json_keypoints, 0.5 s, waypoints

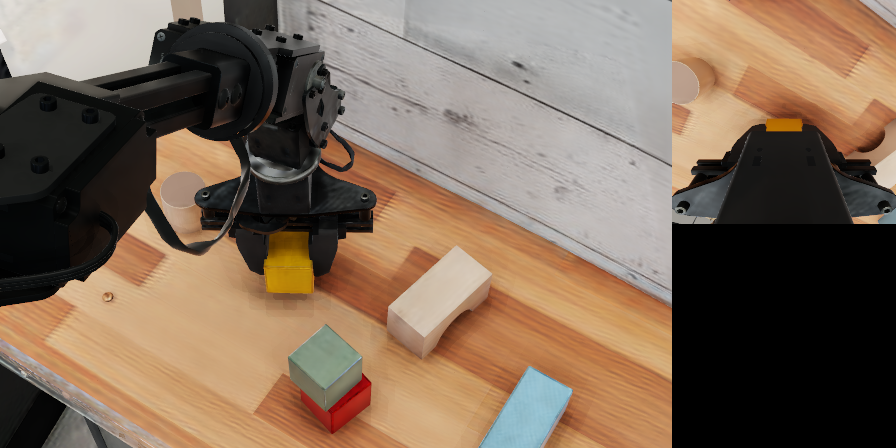R 313 53 32, 1 -1 -100, 49 -87 1, 29. Camera 16 -159 609, 47 28 -83, 52 -86 0
{"arm": {"points": [312.4, 54.3, 152.0, 301.1, 74.1, 31.7, 325.1, 31.9, 32.3]}}

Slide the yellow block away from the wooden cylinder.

{"arm": {"points": [315.7, 51.8, 143.4, 311.1, 60.6, 23.4, 320.7, 43.1, 23.4]}}
